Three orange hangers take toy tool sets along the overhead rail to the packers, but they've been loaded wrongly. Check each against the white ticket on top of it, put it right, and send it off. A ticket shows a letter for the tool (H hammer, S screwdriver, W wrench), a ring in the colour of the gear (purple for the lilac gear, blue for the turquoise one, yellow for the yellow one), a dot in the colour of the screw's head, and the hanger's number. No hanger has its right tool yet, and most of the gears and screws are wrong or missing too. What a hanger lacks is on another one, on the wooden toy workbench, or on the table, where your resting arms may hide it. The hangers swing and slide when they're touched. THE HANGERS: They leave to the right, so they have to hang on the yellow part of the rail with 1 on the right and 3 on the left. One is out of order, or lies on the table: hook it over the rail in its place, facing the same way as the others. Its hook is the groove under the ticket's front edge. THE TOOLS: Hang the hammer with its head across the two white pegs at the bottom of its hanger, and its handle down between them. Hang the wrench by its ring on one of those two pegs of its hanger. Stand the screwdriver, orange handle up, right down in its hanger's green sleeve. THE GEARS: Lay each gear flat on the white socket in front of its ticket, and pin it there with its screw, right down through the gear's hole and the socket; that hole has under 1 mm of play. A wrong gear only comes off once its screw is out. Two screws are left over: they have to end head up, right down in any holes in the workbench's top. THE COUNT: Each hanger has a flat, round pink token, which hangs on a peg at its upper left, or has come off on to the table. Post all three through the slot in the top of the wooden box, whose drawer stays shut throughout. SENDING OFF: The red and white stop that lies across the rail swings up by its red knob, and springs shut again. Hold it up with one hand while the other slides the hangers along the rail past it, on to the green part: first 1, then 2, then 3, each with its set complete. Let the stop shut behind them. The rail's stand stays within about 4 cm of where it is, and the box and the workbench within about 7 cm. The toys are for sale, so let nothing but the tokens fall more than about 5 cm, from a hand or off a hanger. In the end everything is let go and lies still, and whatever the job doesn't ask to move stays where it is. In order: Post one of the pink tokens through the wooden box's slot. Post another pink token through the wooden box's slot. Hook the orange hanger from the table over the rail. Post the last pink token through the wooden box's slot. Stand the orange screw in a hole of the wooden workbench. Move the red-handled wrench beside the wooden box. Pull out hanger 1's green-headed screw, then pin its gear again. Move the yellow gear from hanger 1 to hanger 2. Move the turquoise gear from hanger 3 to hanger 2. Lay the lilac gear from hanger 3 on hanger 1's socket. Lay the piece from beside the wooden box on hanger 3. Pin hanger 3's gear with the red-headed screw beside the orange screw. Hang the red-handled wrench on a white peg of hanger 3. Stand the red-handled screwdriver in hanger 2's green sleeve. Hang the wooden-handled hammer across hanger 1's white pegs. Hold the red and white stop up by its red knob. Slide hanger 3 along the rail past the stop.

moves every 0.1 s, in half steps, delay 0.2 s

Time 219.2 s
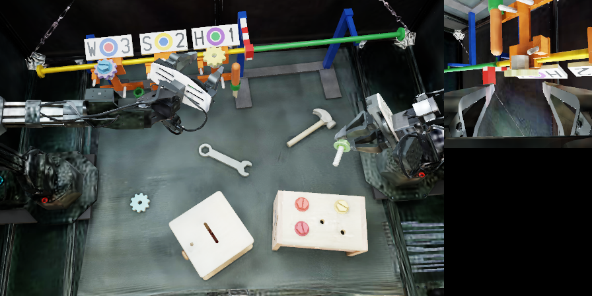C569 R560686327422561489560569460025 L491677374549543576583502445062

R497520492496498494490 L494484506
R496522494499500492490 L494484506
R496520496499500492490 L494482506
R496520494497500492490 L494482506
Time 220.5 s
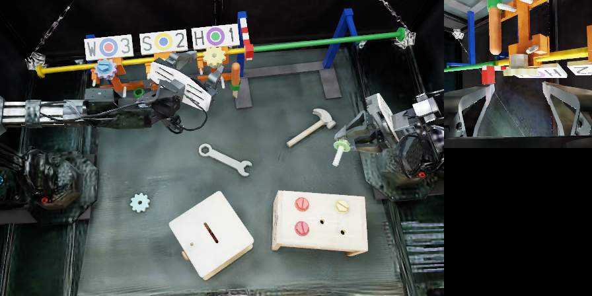C569 R560686327422561488560569460025 L491677374549542576583502445062

R496520496499500492490 L494486504
R496518494498500494490 L496486502
R496522494497500492490 L496486502
R497522492497498492490 L496486504
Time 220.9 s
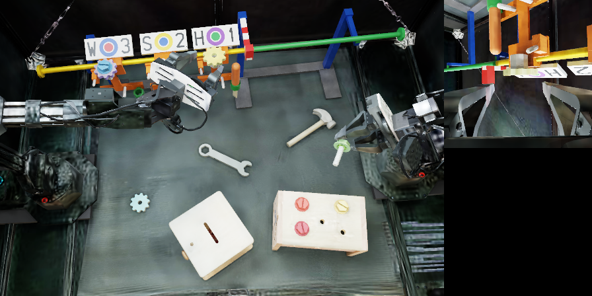C569 R560686327422561489560569460025 L491676374549542576583502445062

R497522492497498492490 L498492502
R496522494497500492490
R496522494499500492490
R496522496499500492490
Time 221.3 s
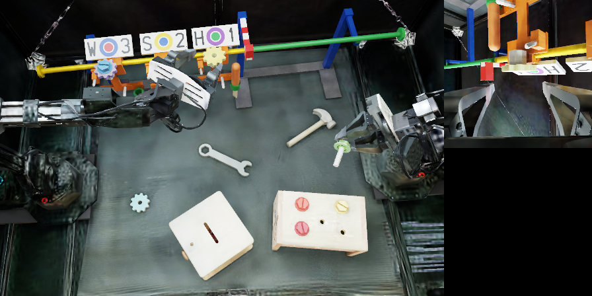C569 R561686326422561488560569460025 L490675375550541576584502445062

R496522494497500492490
R496522494497500492490
R496520494498500494490
R496522494499500492490
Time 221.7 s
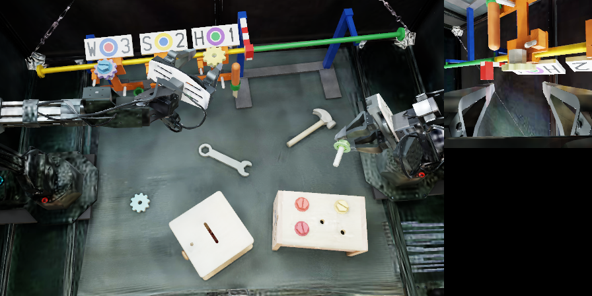C569 R561686326422561488560569460025 L490675375550541576584501445062

R496520494499498492490
R497520492496498494490
R496522494497500492490
R496522494497500492490
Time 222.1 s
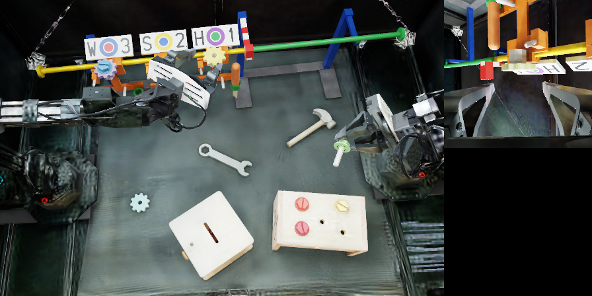C569 R561686326422561488560569461025 L490675375550541576584501445062

R496522494499500492490
R496520494498500494490 L500504500498500498500
R496520494496500494490 L502512500496502500500
R497520492497498492490 L502512500
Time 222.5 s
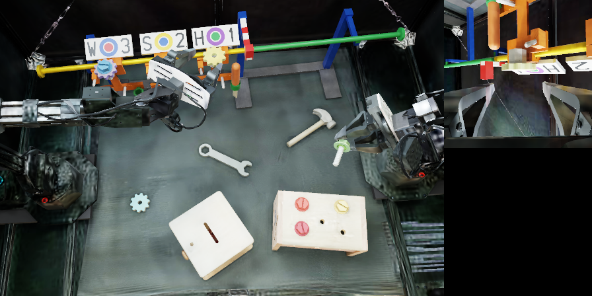C569 R560686327422561489560569460025 L490675375550541576584501445062

R498522494497500492490 L500512500
R496522494499500492490 L498510500
R496522494497500492490 L498510500
R497522492497498492490 L498508498
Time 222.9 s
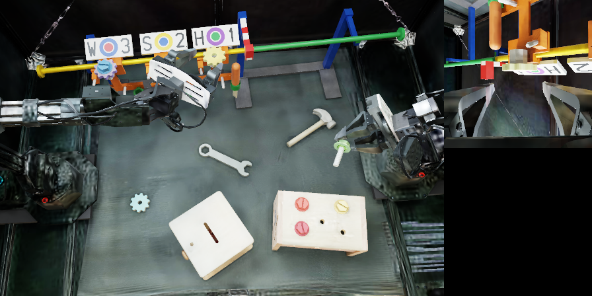C569 R560686327422561488560569460025 L490675375550541576583499445062

R496520494496500494490 L500510498
R496522496499502492490 L498510500
R496520494498500494490 L498512500
R497522492499498492490 L498510498
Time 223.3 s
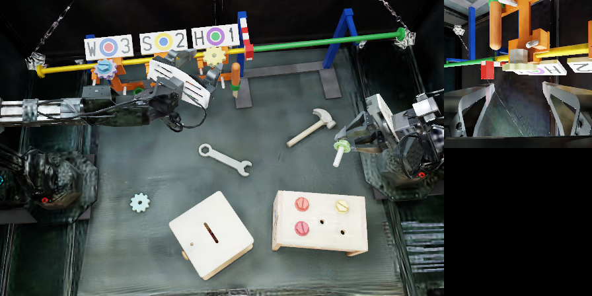C569 R560686327422561489560569460025 L490675375551541576583499445062

R497522492497498492490 L500510498
R496520494497500492490 L498508498
R496520494497500492490 L498512500
R496522494497500492490 L498508498
